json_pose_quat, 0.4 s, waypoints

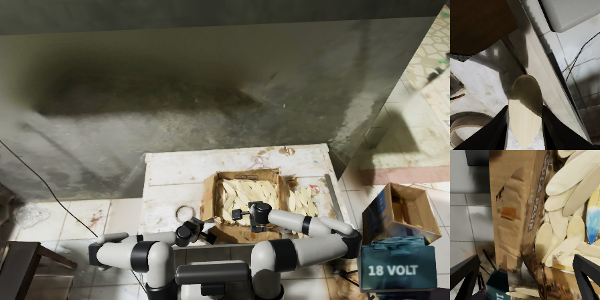R 292 -172 145, -3 1 -100, 100 0 -3, 89. L 279 118 54, 7 9 -99, -88 48 -2, 30. Camera -128 -41 1332, 57 -1 -82, -4 -100 -2
{"right": {"position": [0.292, -0.172, 0.145], "rotation": [0.014, -0.706, -0.708, 0.007], "gripper": 0.089}, "left": {"position": [0.279, 0.118, 0.054], "rotation": [0.052, -0.509, 0.859, 0.021], "gripper": 0.030}}

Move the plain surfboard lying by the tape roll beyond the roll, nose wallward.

{"right": {"position": [0.291, -0.170, 0.145]}, "left": {"position": [0.341, 0.140, 0.128], "rotation": [0.085, -0.291, 0.953, 0.016], "gripper": 0.026}}
